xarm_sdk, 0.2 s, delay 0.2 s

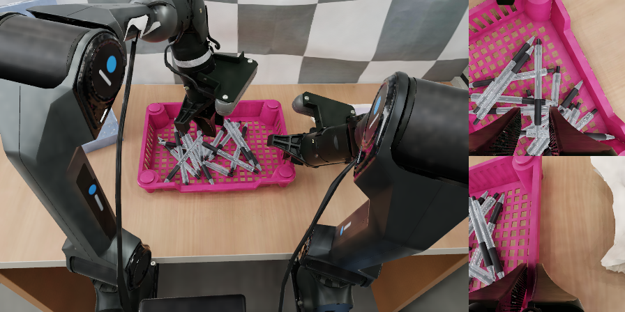R 239 -132 44, 50 34 -80, 4 -93 -37, 7. L 262 18 103, -9 -20 -98, -90 43 -1, 25. Camera -192 1 581, 62 -3 -78, -2 -100 2
right.set_servo_cartesian([239.5, -131.9, 43.7, -155.0, -28.3, -10.3])
right.set_gripper_position(60)
left.set_servo_cartesian([261.8, 18.1, 103.2, -179.6, -12.7, -115.6])
left.set_gripper_position(216)

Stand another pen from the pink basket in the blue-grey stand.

right.set_servo_cartesian([236.5, -130.9, 40.8, -154.9, -27.3, -10.1])
right.set_gripper_position(9)
left.set_servo_cartesian([252.8, -1.3, 44.3, -180.5, -13.1, -114.8])
left.set_gripper_position(164)
